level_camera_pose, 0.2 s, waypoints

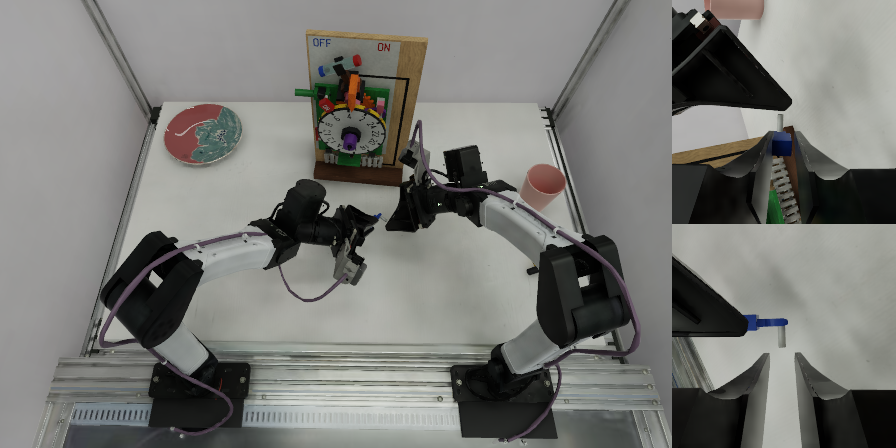R 116 828 478, -80 56 21, 52 47 71, 24. L 65 815 464, 91 40 8, -35 86 -36, 18. Camera 962, -1 87 50, 100 1 0
R529707370420556521552547571024 L516704366591540508465586464018

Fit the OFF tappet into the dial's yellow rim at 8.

R539704369425561527561547564032 L508702375591539512476576439000
